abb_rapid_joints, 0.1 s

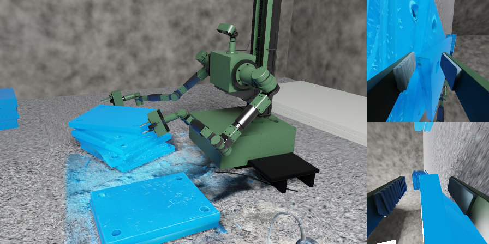R joints 128 -58 -62 -34 89 52 -3, 707 -719 230, 97 17 -18, -17 -3 -98, 69. L joints 42 86 -9 -91 1 52 -147, 543 -74 249, 68 -57 -46, 35 -30 89, 41. Camera 938 1742 965, -32 -88 -34, -94 34 0
T_ROB_R: MoveAbsJ [127.7,-57.6,-62.0,-34.0,88.6,51.6,-2.7], vmax, fine, tool0;
T_ROB_R: g_MoveTo 69.5;
T_ROB_L: MoveAbsJ [41.7,86.2,-8.9,-90.9,1.0,51.9,-147.4], vmax, fine, tool0;
T_ROB_L: g_MoveTo 41.3;

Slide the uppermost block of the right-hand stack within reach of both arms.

T_ROB_R: MoveAbsJ [127.8,-57.7,-62.0,-33.9,88.6,51.6,-2.7], vmax, fine, tool0;
T_ROB_R: g_MoveTo 67.9;
T_ROB_L: MoveAbsJ [44.2,86.2,-10.3,-90.2,4.0,49.6,-146.2], vmax, fine, tool0;
T_ROB_L: g_MoveTo 55.0;
